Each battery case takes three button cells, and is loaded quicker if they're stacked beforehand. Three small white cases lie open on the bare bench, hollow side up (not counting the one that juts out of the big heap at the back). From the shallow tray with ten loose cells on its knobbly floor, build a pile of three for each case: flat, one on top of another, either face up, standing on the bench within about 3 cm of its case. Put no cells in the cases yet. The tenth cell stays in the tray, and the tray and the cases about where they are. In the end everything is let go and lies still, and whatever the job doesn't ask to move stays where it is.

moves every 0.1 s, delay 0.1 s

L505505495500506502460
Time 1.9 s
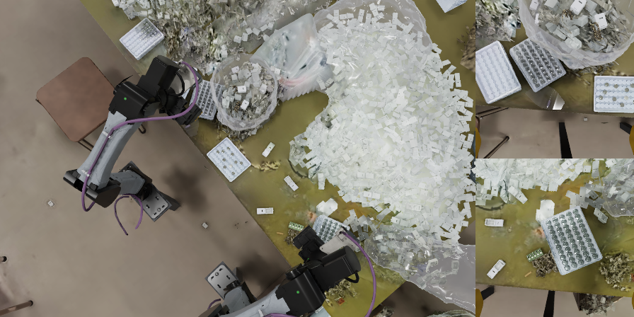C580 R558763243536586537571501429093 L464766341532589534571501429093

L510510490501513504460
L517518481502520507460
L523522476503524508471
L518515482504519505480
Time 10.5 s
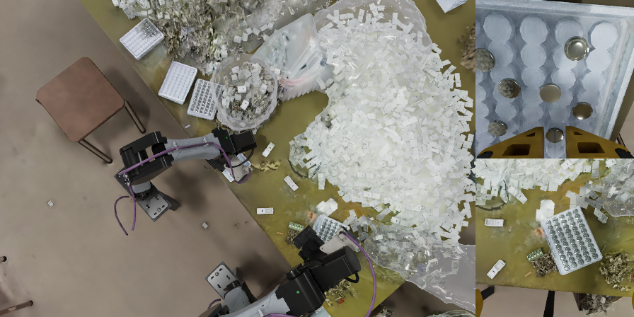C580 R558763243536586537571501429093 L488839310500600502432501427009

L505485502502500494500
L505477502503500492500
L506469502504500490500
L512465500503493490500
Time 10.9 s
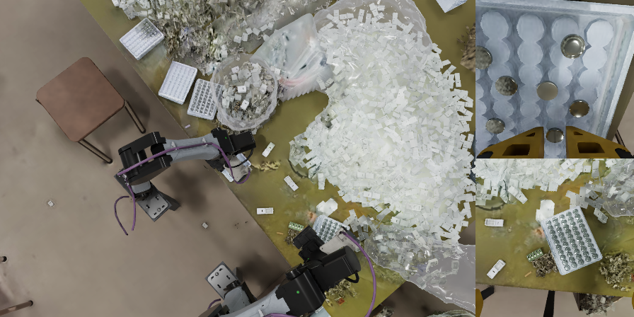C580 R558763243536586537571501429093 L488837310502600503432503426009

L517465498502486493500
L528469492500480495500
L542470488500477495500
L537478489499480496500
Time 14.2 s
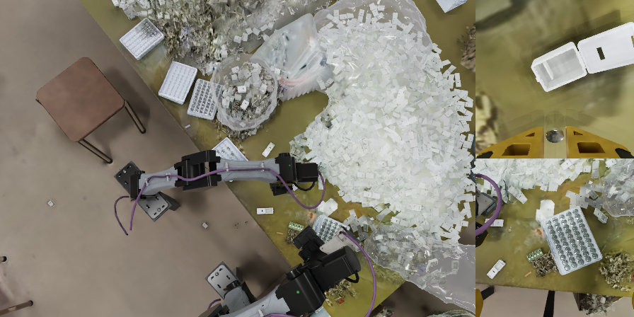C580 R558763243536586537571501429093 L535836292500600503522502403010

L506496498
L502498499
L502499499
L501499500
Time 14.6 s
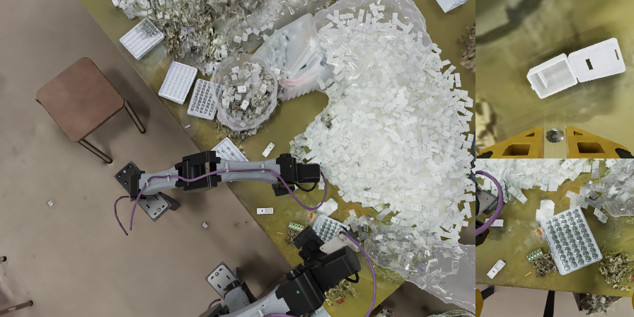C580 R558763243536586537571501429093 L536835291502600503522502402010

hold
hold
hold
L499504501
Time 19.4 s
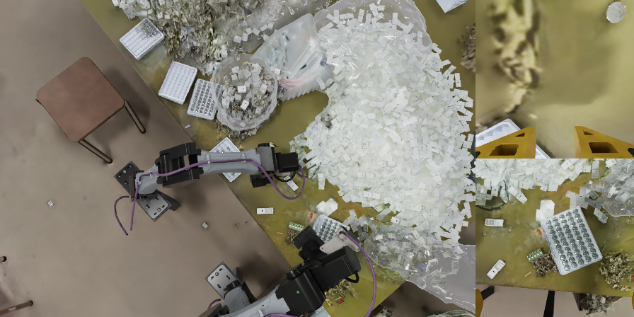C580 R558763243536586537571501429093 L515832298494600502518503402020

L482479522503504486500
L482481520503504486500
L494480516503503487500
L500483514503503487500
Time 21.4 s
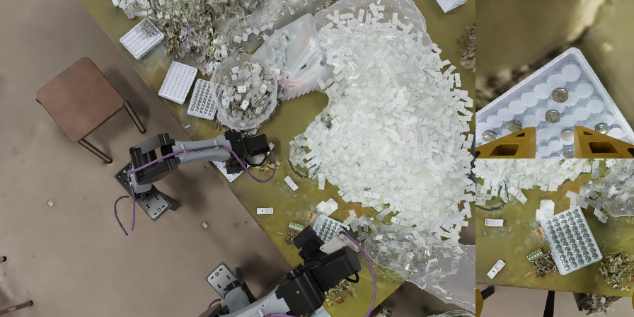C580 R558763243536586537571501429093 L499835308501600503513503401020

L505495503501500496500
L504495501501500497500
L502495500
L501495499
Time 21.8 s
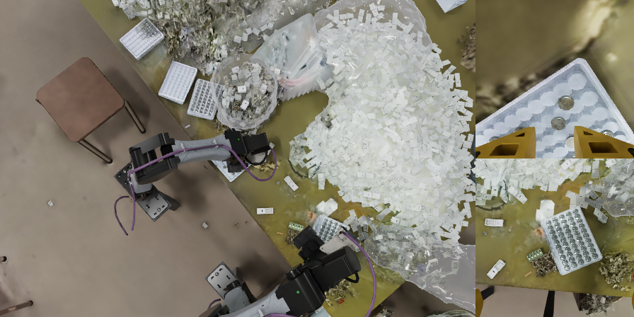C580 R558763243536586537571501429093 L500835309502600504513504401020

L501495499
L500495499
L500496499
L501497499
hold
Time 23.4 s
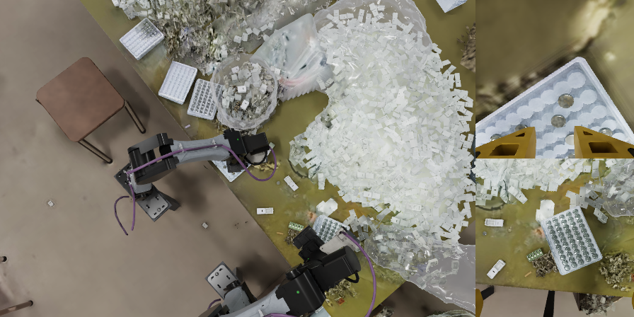C580 R558763243536586537571501429093 L500835309503600504513504401020

L495518496498499506500
L495517496498500506500
L496515496498500505500
L496514496498500505500
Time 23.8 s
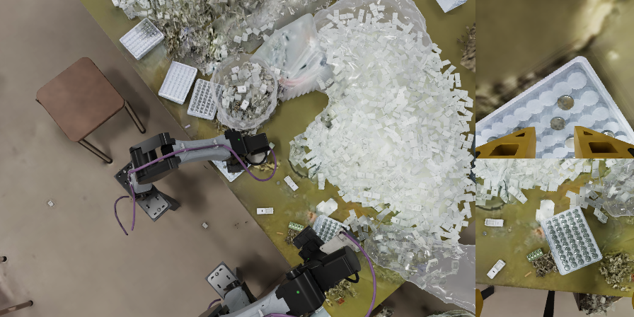C580 R558763243536586537571501429093 L500836309502600504513503401020

L497514497498499505500
L496514496498499505500
L497511497499500504500
L499505498
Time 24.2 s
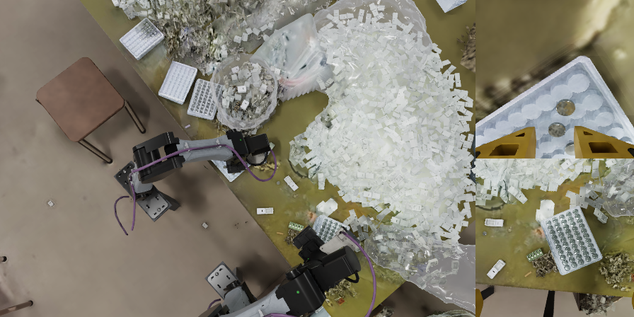C580 R558763243536586537571501429093 L498839309498600502513503401020

L501501498
hold
hold
hold
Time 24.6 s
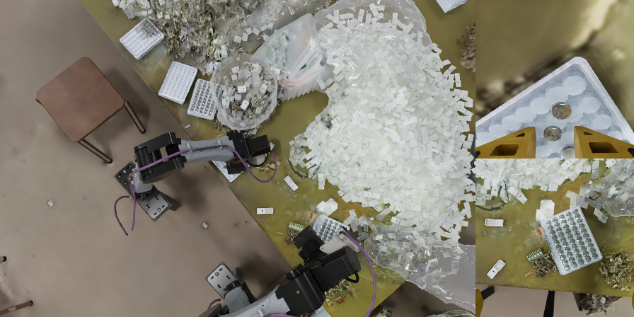C580 R558763243536586537571501429093 L499839308498600502513503401020

L500500500500499500495
L500500500500499500495
L500500501500500500492
L500500501500500500493
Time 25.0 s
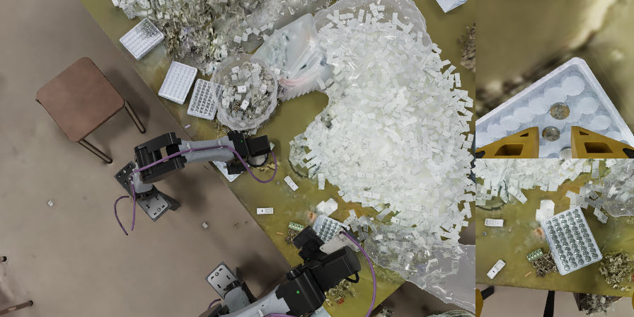C580 R558763243536586537571501429093 L499839308498600502513503401015

L500500501500500500494
L500500501500500500495
L500500501500500500495
L500500501500500500495
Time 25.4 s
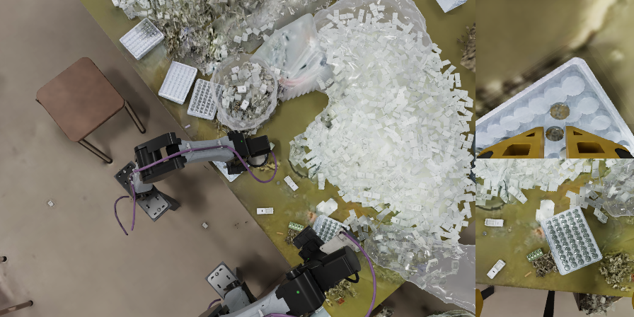C580 R558763243536586537571501429093 L499839308497600502513503401009

L500500501500500500495
L502492502501500497506
L505484502502500495500
L505477502502500493500
L505469502503500491500
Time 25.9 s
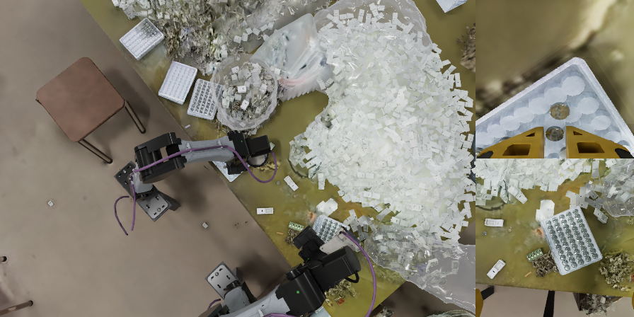C580 R558763243536586537571501429093 L499839308498600502513503401009

L512462500502499491500
L516459496502498493500
L527463489501497496500
L533468482500497498500
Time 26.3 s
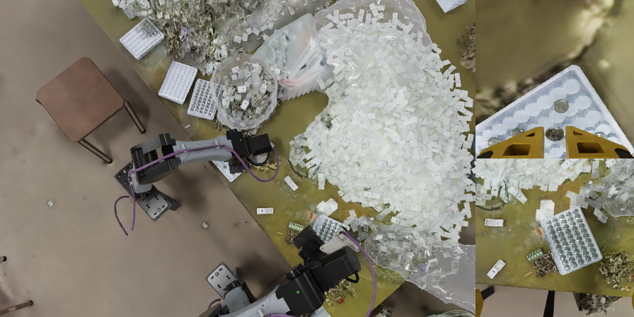C580 R558763243536586537571501429093 L504831308505600505514504401009

L529478481
L525491480498496504500
L524496480498495506500
L526495481499496505500
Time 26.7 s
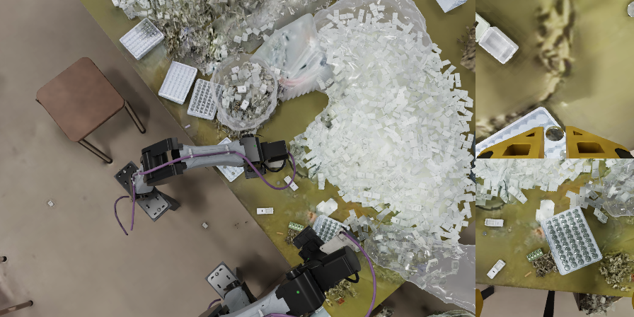C580 R558763243536586537571501429093 L517827303506600504516503401009

L528495479499496503500
L526496480499496503500
L525497481499495504500
L514497487499496504500
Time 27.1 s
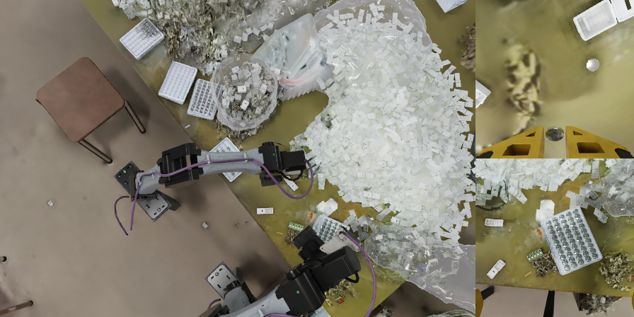C580 R558763243536586537571501429093 L528828297506600504518503402009

L509500489499497504500
L505501490499497504500
L509502490499497503500
L507502490499498503500
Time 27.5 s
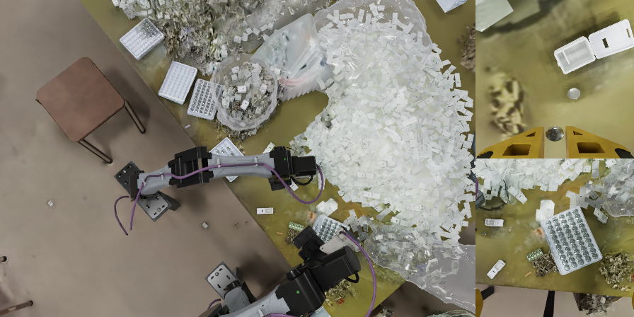C580 R558763243536586537571501429093 L535830295504600503521502402009

L502502491499499503500
L498502493499499503500
L496503494500499503500
L496504494500499503500
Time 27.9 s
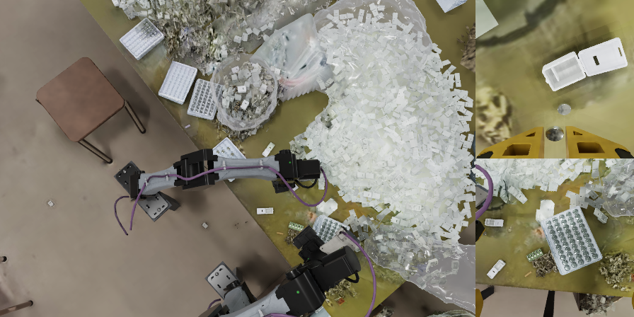C580 R558763243536586537571501429093 L536832293502600503522502402009

L496505494500500504500
L496506494500500504500
L497503495
L497498496
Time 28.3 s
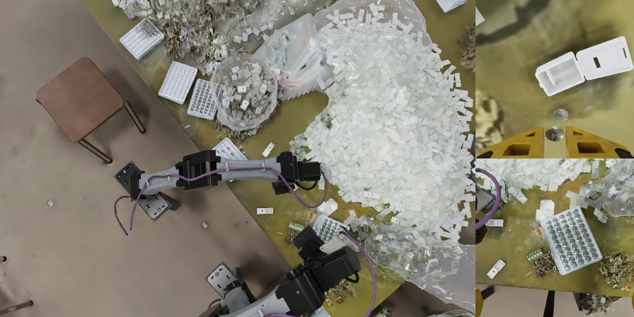C580 R558763243536586537571501429093 L535836292499600503522503402009

L498494497
L498493497
L498493497
L498494497
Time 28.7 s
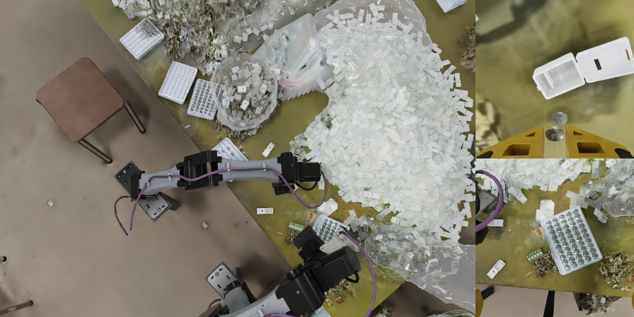C580 R558763243536586537571501429093 L535836292499600503522503402009

L498495498
L497497499
L497498499
L499499500
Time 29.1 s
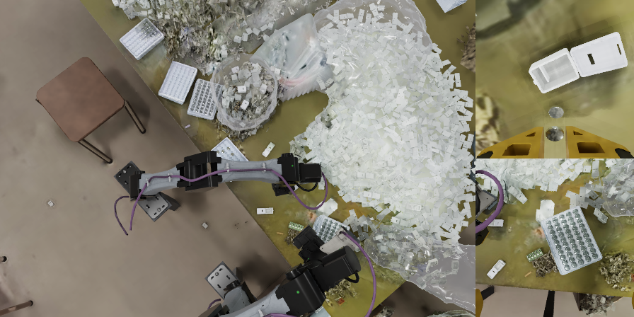C580 R558763243536586537571501429093 L535835291498600503522503402009

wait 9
L500502499
L500506499
L500508499
L500511499
L501513499499500500500
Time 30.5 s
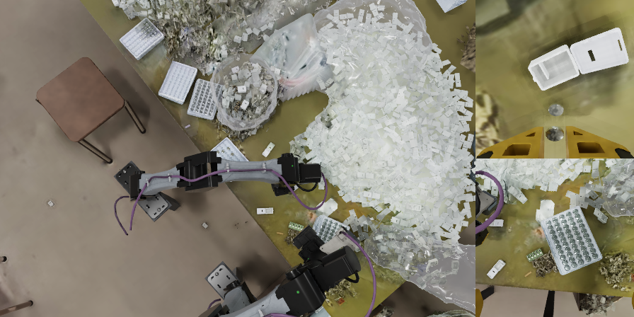C580 R558763243536586537571501429093 L535835291498600503522503402009

L501514499
L502514499
L502514500
L501515500
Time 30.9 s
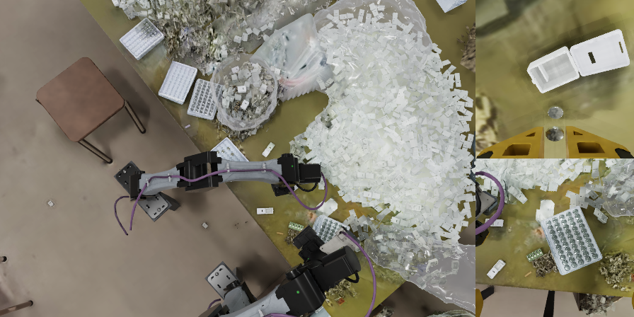C580 R558763243536586537571501429093 L535835291498600503522503402009

L500515500
L500515499
L499515499
L499515499
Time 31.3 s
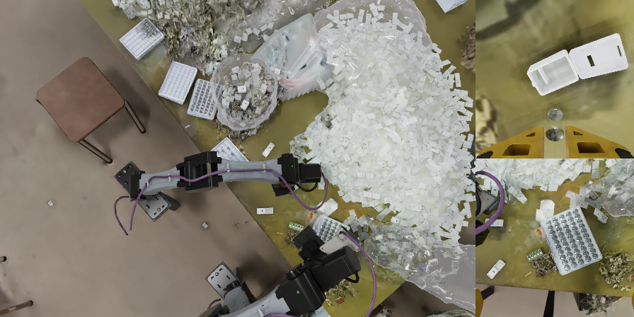C580 R558763243536586537571501429093 L535836291499600503522503402009

L499513499
L500508499
L501502500
hold
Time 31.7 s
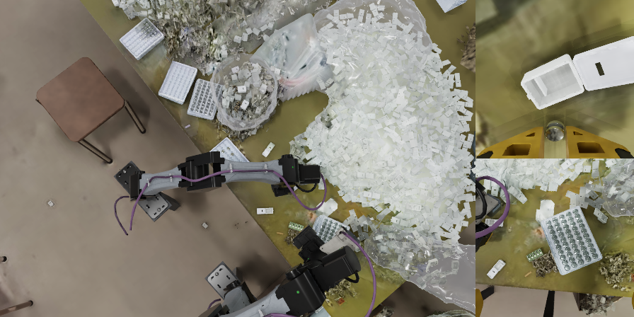C580 R558763243536586537571501429093 L535839291497600503522503402009

hold
hold
hold
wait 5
L499499500501500501514
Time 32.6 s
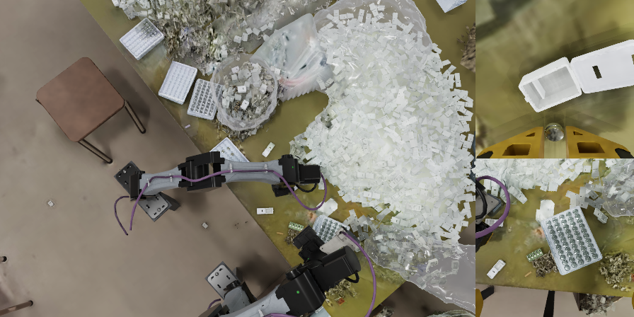C580 R558763243536586537570501429093 L535839291498600502522502402009

L499499500501500501511
L499498500500500501506
hold
hold
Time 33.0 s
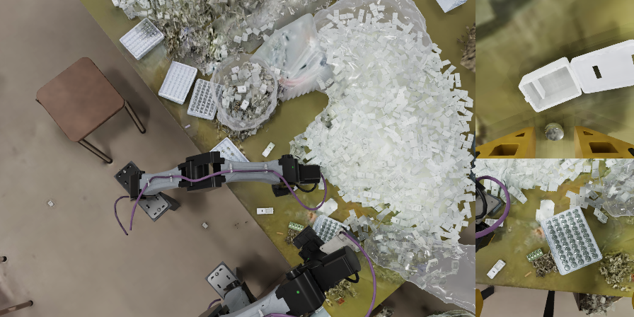C580 R558763243536586537570501429093 L535839291498600502522503402020

hold
L502490501501500498500
L504482501501500496500
L505475501501500494500
L505467500501500493500
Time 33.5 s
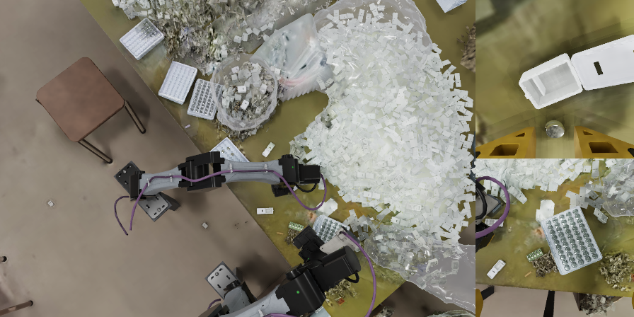C580 R558763243536586537570501429093 L535839291497600502522503402020

L496461503501495492500
L488455506501489491500
L474458510501486492500
L467467513501484492500
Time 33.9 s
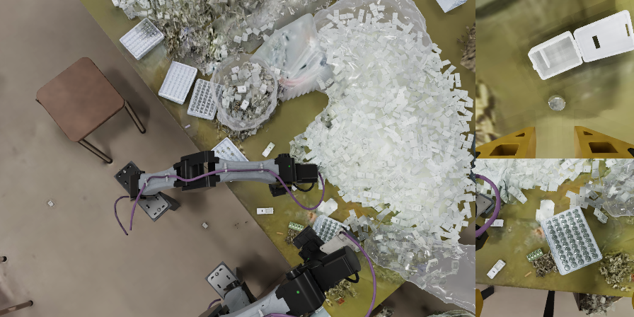C580 R558763243536586537570501429093 L530832291499600502527502404020

L465477517501484492500
L480484516501487491500
L484486517501487490500
L481487516501487489500
